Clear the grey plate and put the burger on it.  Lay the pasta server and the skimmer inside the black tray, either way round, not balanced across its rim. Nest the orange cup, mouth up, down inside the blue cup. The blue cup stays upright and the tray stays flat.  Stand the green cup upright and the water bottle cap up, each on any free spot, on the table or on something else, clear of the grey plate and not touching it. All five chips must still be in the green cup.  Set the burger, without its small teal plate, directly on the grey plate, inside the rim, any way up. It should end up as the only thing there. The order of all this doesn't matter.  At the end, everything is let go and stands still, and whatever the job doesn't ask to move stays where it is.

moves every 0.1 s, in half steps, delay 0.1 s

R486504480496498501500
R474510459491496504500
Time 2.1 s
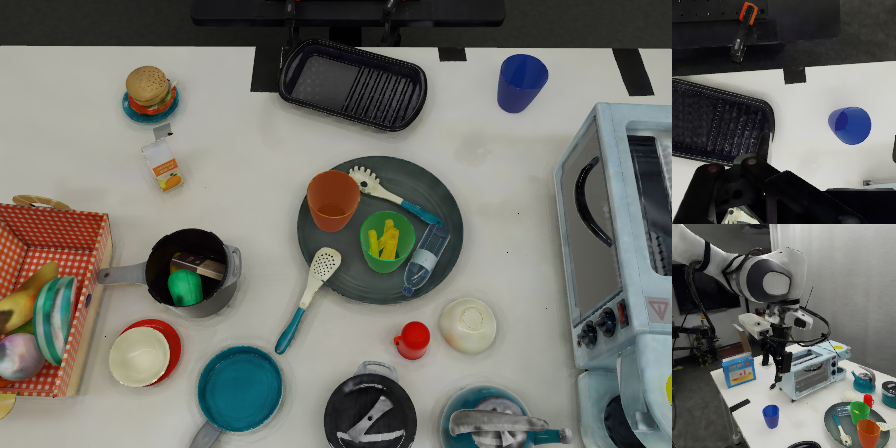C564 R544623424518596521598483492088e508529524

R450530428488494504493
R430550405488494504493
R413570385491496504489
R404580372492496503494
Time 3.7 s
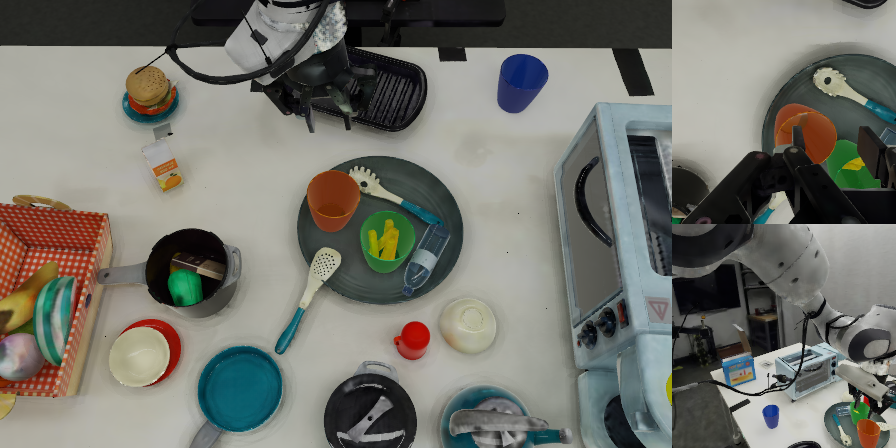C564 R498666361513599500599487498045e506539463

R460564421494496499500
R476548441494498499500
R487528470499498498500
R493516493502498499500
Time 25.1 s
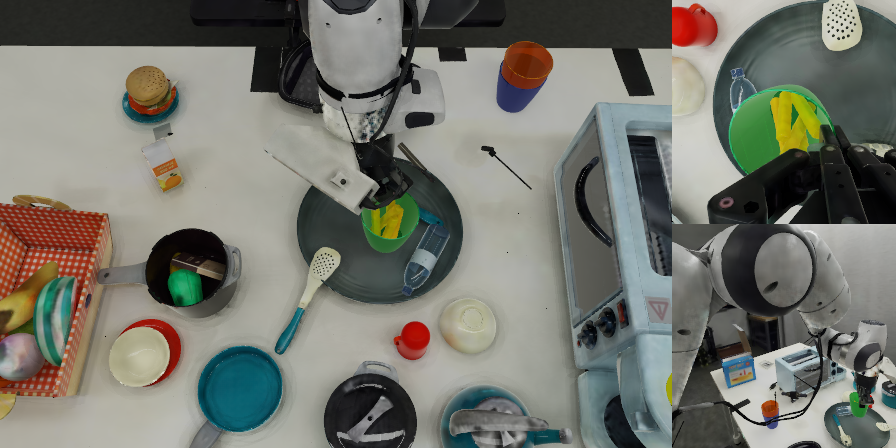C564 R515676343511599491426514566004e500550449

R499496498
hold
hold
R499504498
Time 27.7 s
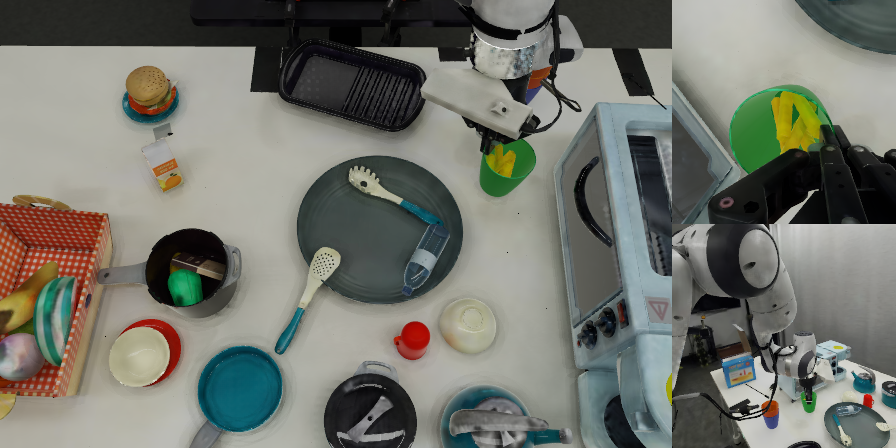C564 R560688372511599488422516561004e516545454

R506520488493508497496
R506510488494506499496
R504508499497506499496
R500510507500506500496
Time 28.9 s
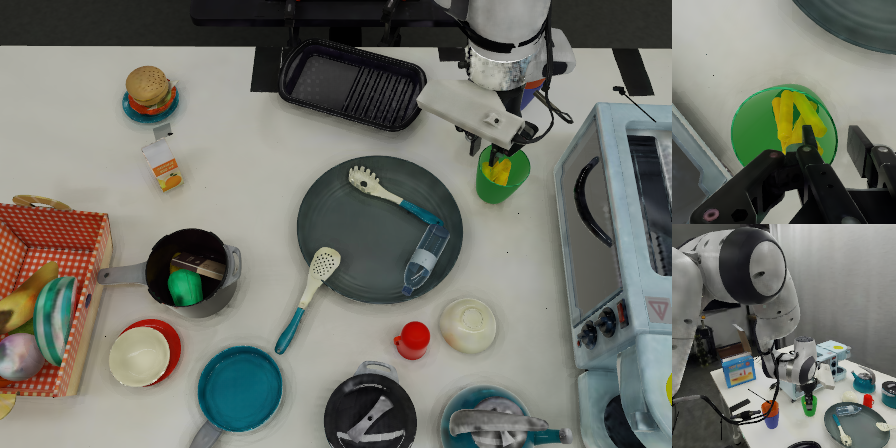C564 R560692372511599488424516563030e516547451

hold
hold
hold
hold
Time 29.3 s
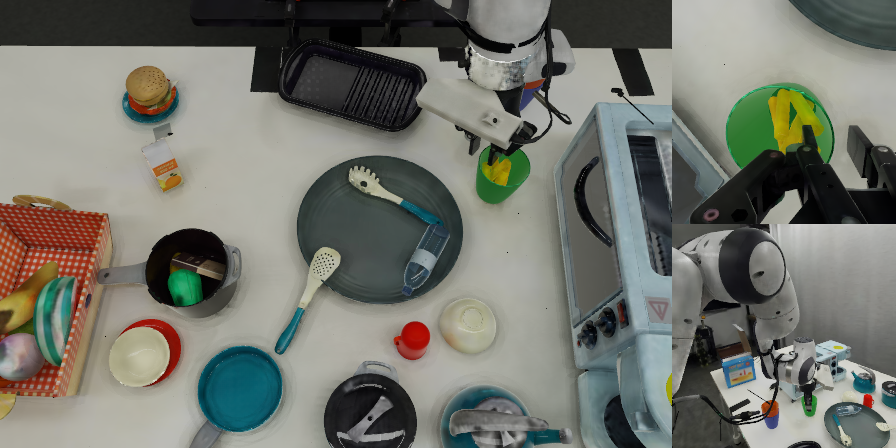C564 R560693372511599489425516564030e517547451

hold
hold
hold
hold
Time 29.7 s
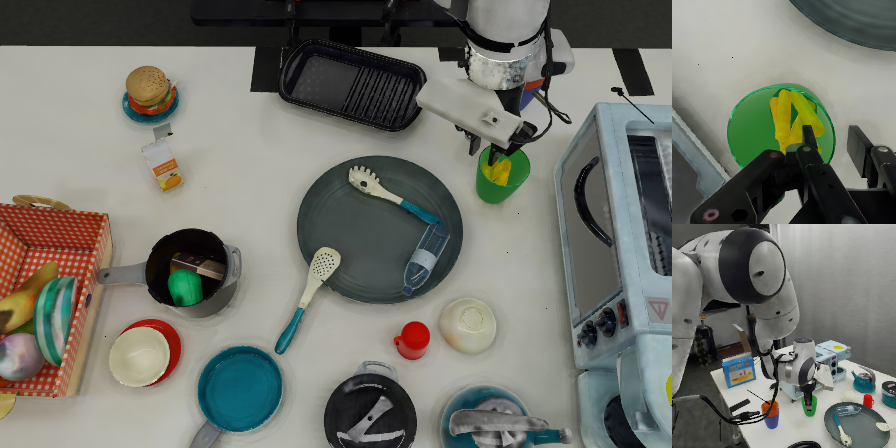C564 R560693372511599488425516564030e516547452

R496486508503500501500
R492476517506500501500
R479432495
R465392473504496502500
R428392441503490505500
R394408417503484508500
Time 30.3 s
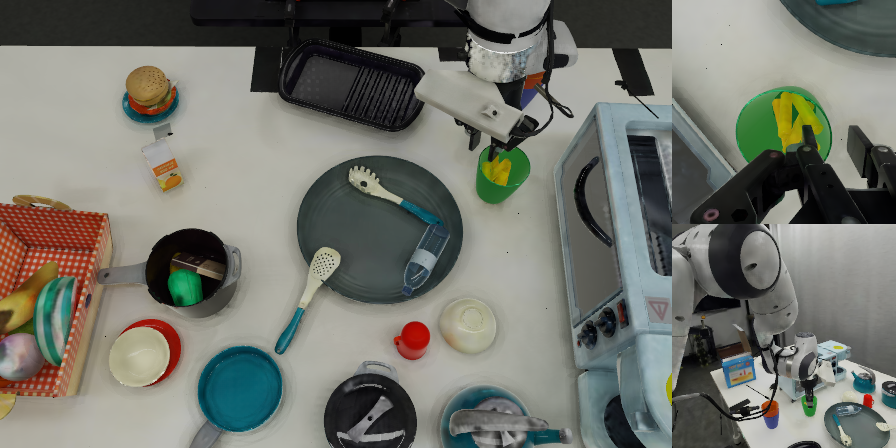C564 R557683369510599488425515564030e514544455

R371452404504480512505
R364488397506476513505
R367514392506474513507
R370528385508476512500
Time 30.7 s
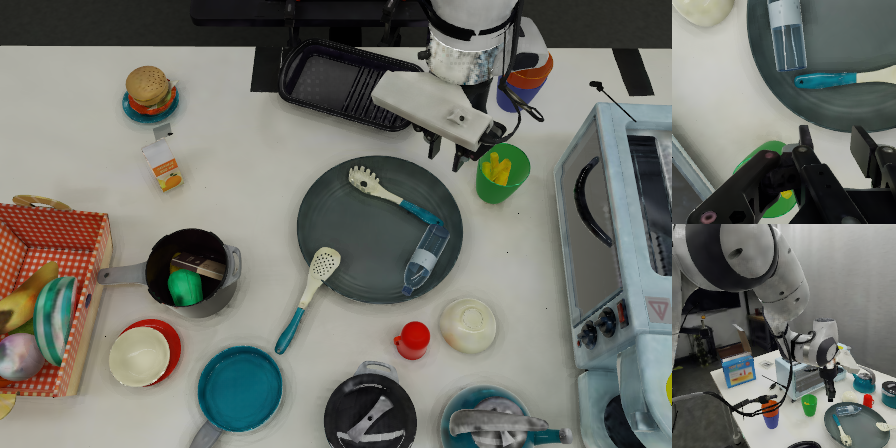C564 R536675356504599488419510557036e509544456

R374534380507478510500
R373536376508478509500
R372536374508478509505
R371534373508480509505
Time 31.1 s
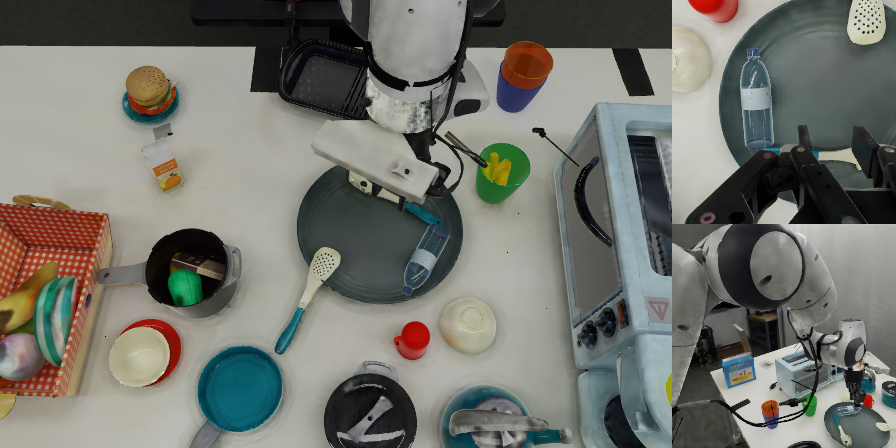C564 R517677340498599489414504550039e504551447

R372538374507480507506
R373542376507482507500
R391548391506484505500
R404552403506484505500
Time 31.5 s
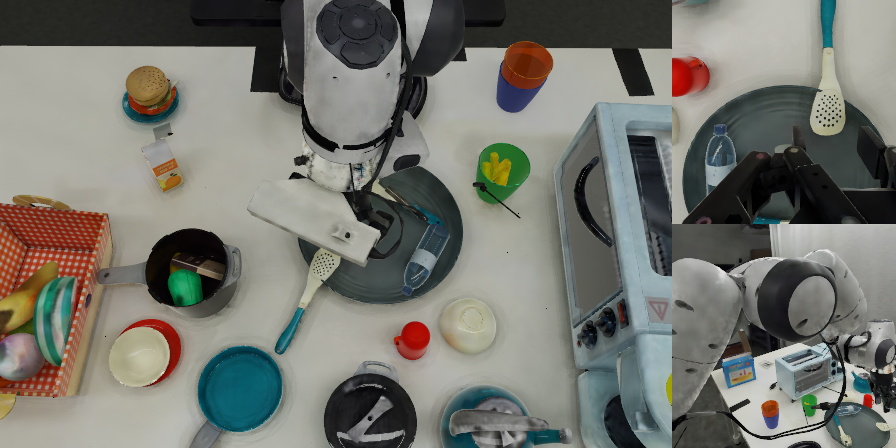C564 R498680325494599490410499544045e499562439

R437552429507488503500
R460550450506490501500
R486538466503496498500e472564473
R499526477501500494500e471546483
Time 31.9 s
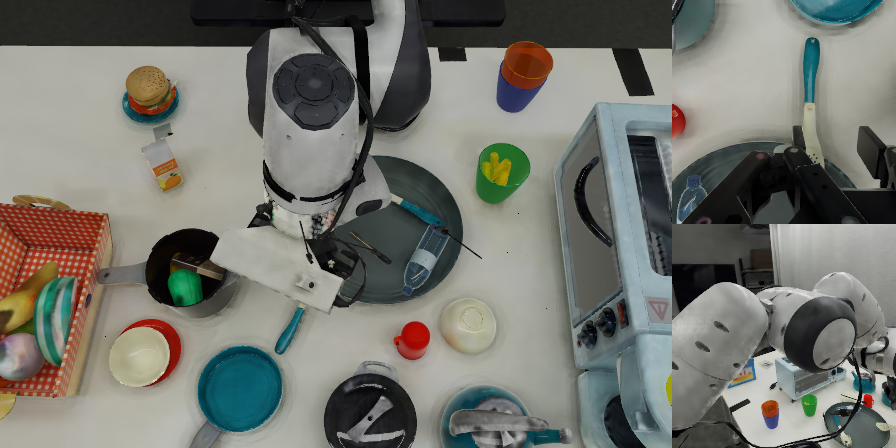C564 R491686317492599490409497541045e496572433

R503516486502502492500
R496510491503504493500
R493508493504502495500
R492508496
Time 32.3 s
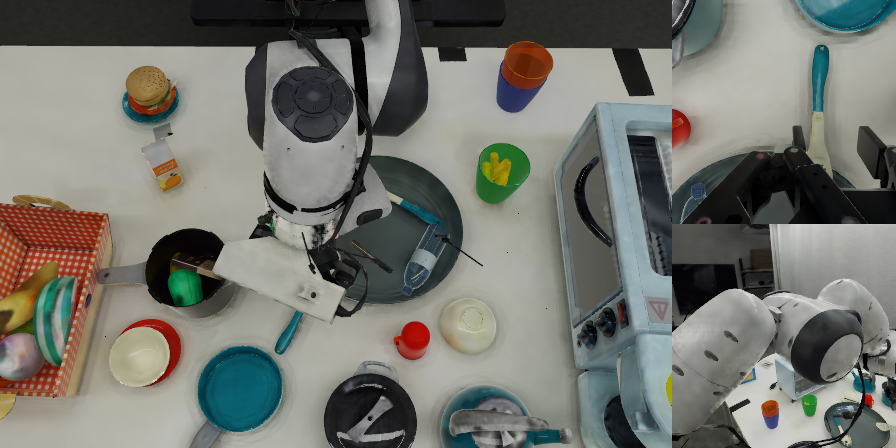C564 R492686315494599489409499541045e494575432

R494510499
R494512499
R493512497
R493508497
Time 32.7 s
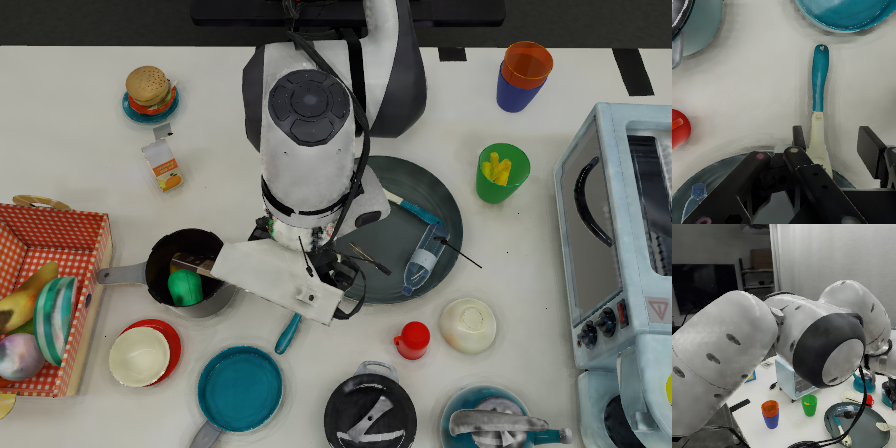C564 R492687315495599491409499541045e493576432

R498506497
hold
R504498499
R504496502
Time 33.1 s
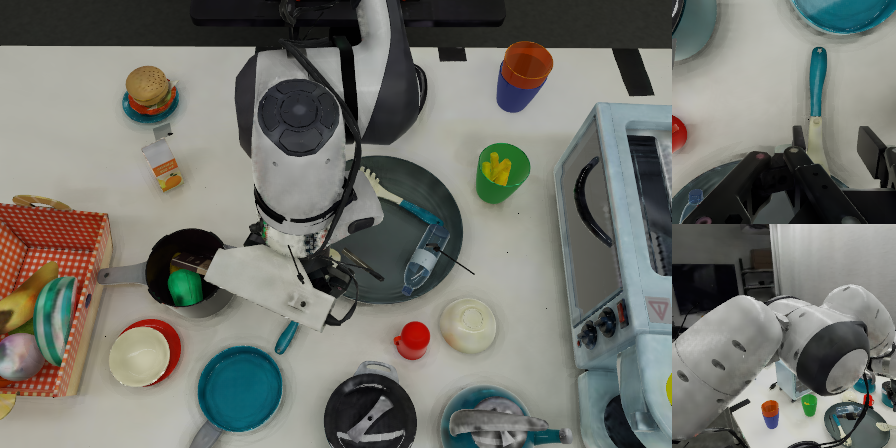C564 R491688314496600491409500542045e492578431

R502496503
R499498503
R499498503
R498498504
R499498503
R499498503
R497506495497500502500
R494516487493500505500
R494548487493500505500
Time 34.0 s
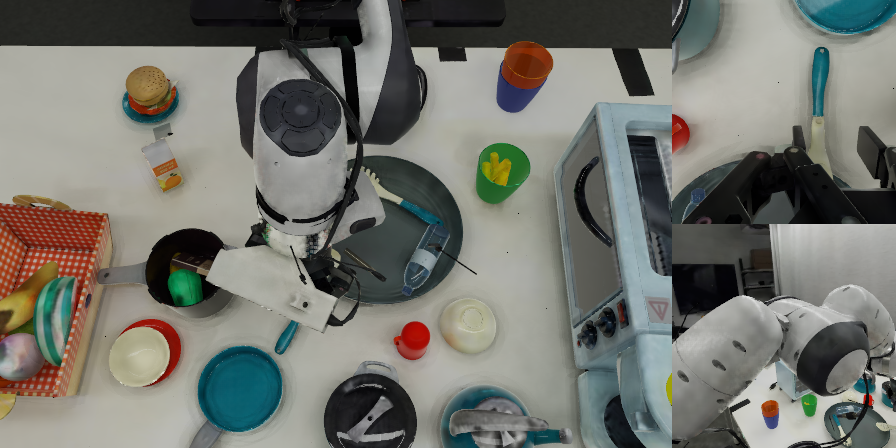C564 R491688314495599491409499541045e492579431

R496582488492500503500
R500598490494502502500
R503600491
R501576487496504501500
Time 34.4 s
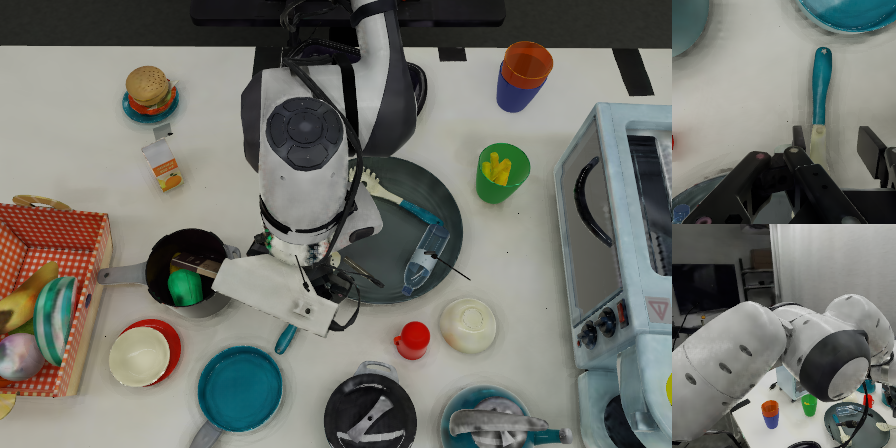C564 R491699315494599491408498540045e492582429

R500550483494504502500e494544487
R500526478493504500500e494530492
R501512477493506500500
R504506481493506497500
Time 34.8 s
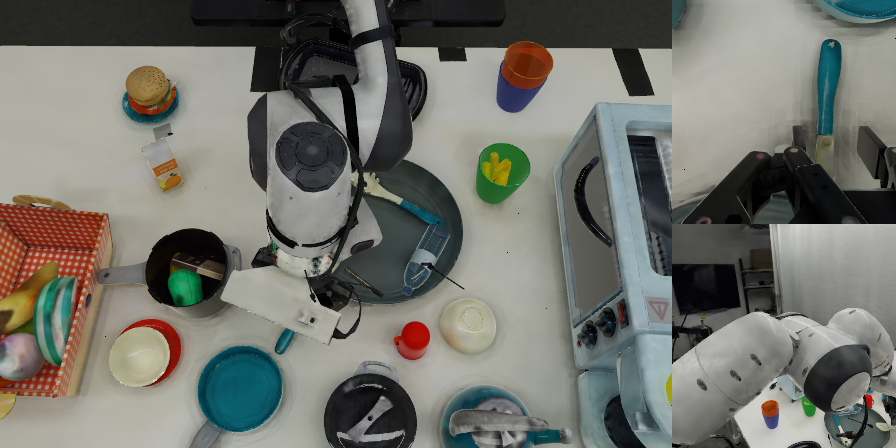C564 R491705315493599491408497539045e492587428

R502504482493506497500
R505510494497506495500
R509516503501506494500
R508516504501504494460
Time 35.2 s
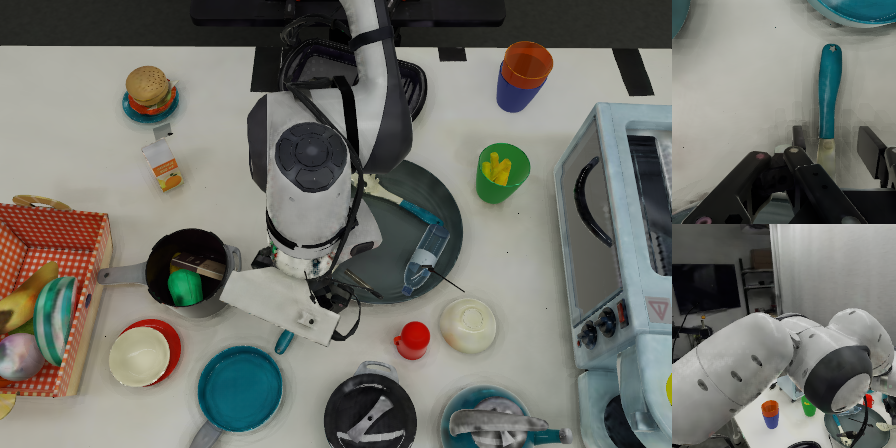C564 R491705315493599490408498540045e492587428

R507514503501504494460
R503508501501504494460
R502504499499504496468
R502504499499504496478
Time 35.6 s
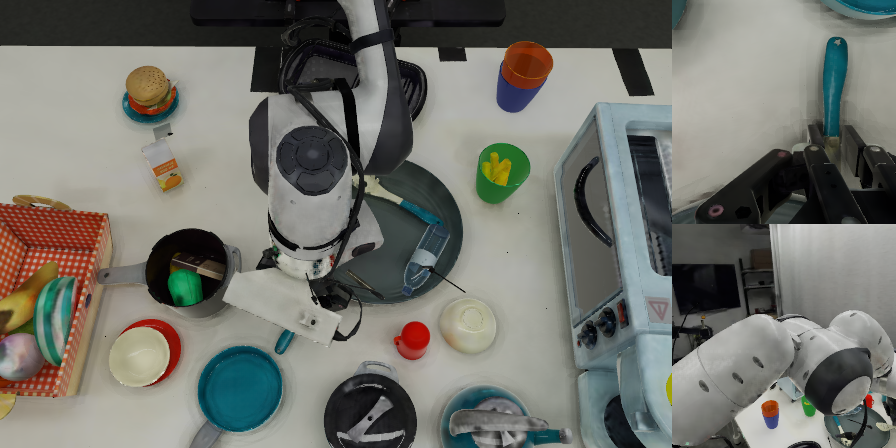C564 R491706315494599491409498540013e492588428

R502504499499504496487
R502504499501502497487
R502504499501502497487
R502504499
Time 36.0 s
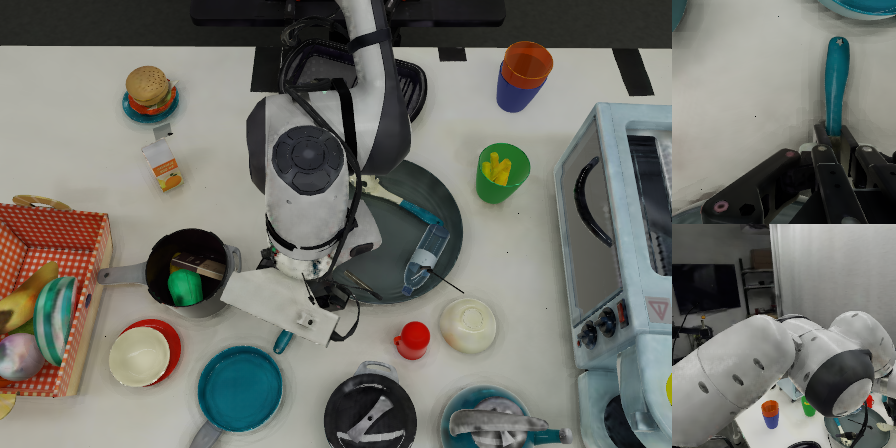C564 R491706315495599491409499541013e492588428

R503504501
R503504501
R502504503
R506492513502502499490
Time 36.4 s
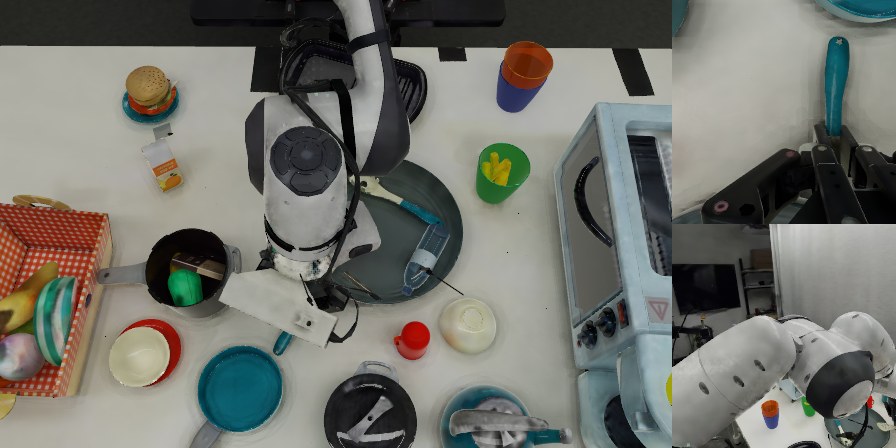C564 R491706315495599491409500542013e491588428

R509478520503504498490
R515448533505506497490
R519416545508506497490
R515408546506504498490
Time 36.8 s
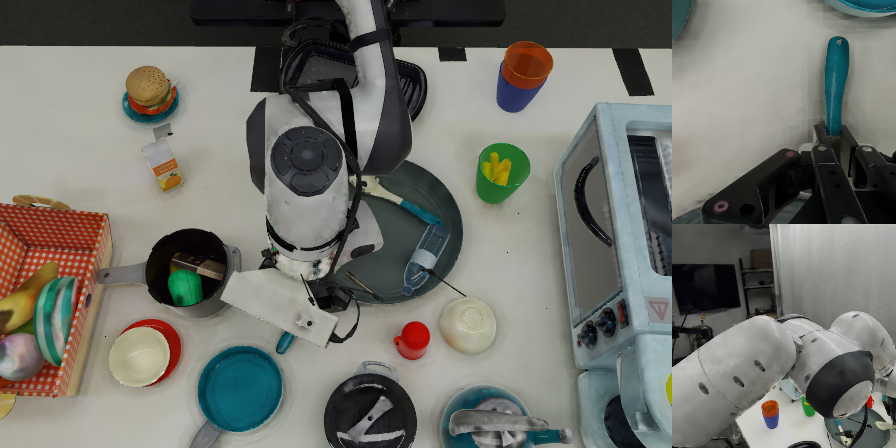C564 R493704316497600492410501544013e491586428

R509408545
R498428533501496504490
R492448520497492507490
R491468518497494507490
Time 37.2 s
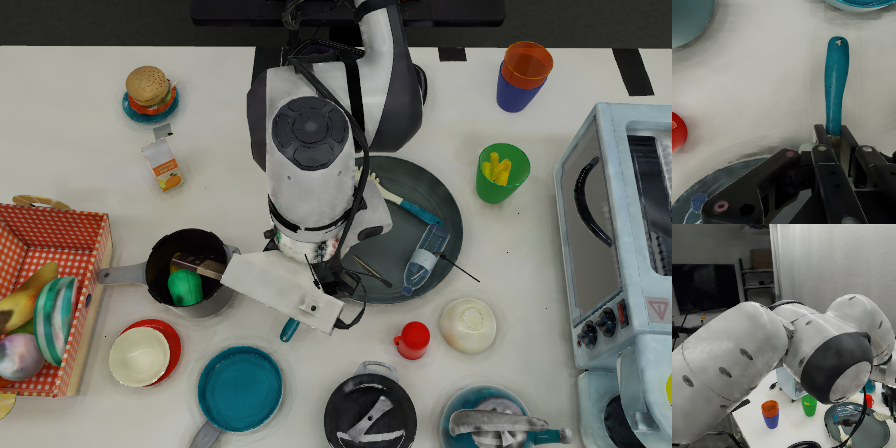C564 R495694317497600492410501544013e491580430

R491478518499494506490e491468516
R491482518499494506490e490472514
R490482517498494504490
R490482514498496504490
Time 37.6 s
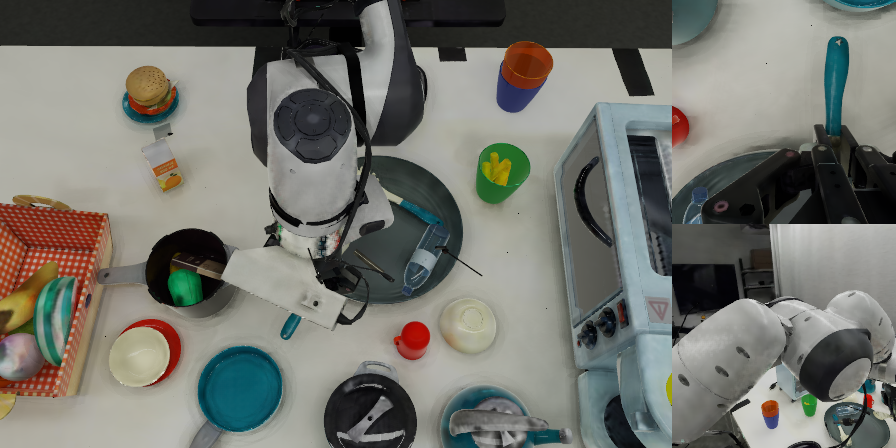C564 R495694317497600492410501543013e491579431

R490482514499496506490
R495484513498496504490
R499488513
R502494511
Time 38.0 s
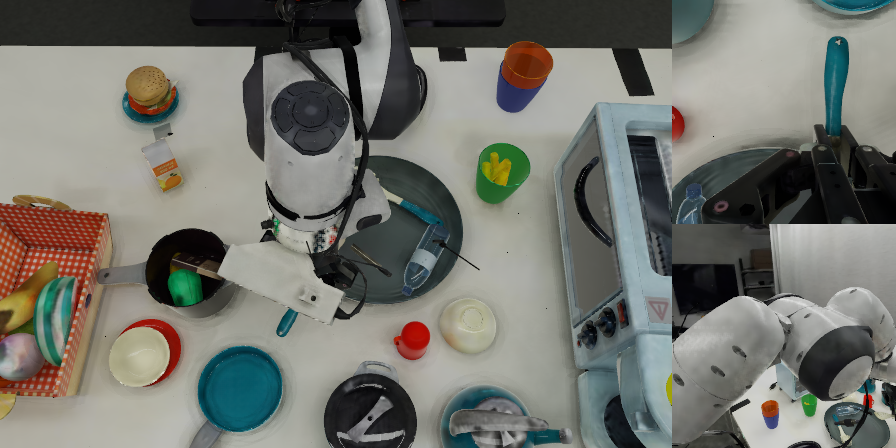C564 R494691318496600491409500542013e490577432

R500500507
R499504503
R499504498
R499504496
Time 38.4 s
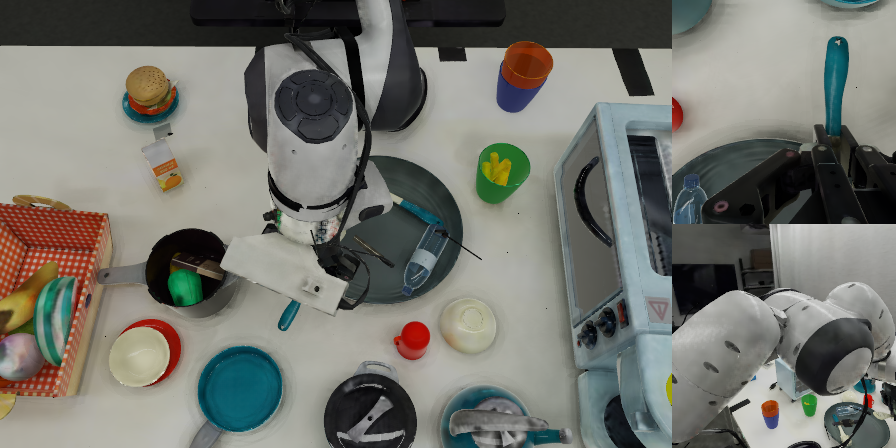C564 R494691320496600491409500541013e490575433

R500502493
R500502493
R501502494
R501502494
R501502494
R501502494
R503500508498510501490
R505498518497518499490
R514492563497534499490
